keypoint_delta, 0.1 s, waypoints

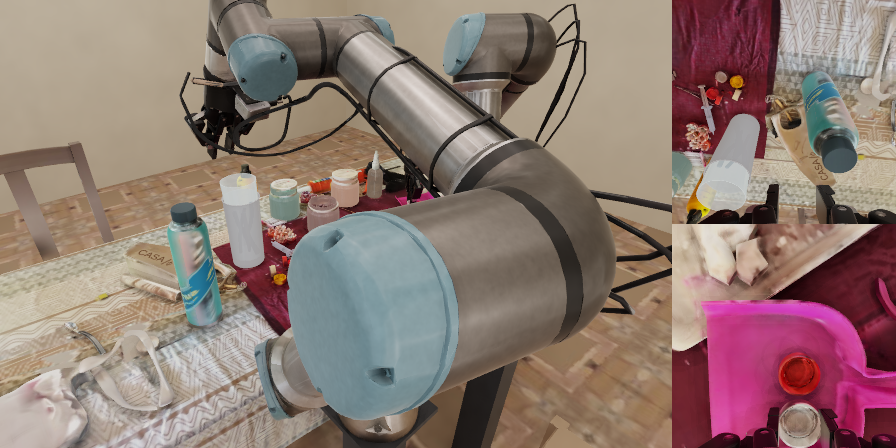R 265 658 1286, 0 100 0, 12 0 -99, 32. L -216 262 730, -30 88 36, -74 2 -67, 31. Camera 688, 0 50 86, 100 0 0

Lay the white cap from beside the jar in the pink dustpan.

R500502500504500468496500532 L500500500497500497503500503
